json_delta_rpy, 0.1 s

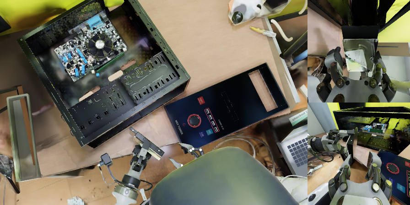R 242 -57 103, 84 53 -10, 53 -85 0, 48. L 305 18 88, 68 -73 -9, 3 -10 99, 91. Camera 192 44 1330, 18 -9 -98, -43 -90 0

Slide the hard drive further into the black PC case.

{"right": {"grip": 0.39}, "left": {"position": {"x": 1.4, "y": -5.7, "z": 0.5}, "rotation": {"roll": -0.7, "pitch": -0.4, "yaw": 0.9}, "grip": 0.41}}
